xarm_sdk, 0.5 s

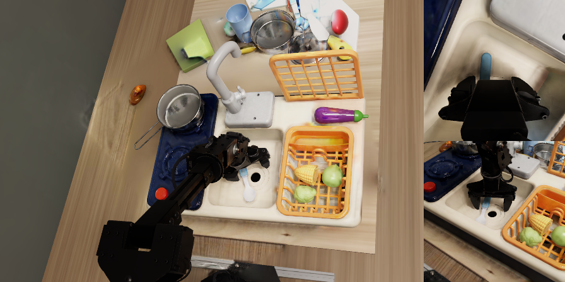R 257 21 -42, 15 8 -99, 48 -88 0, 55. Camera 4 -250 700, 35 41 -84, 17 -91 -37
arm.set_servo_cartesian([257.3, 21.0, -41.7, -179.9, -9.6, 28.8])
arm.set_gripper_position(841)

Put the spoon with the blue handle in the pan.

arm.set_servo_cartesian([260.4, 23.5, -39.6, -180.1, -9.6, 29.1])
arm.set_gripper_position(850)
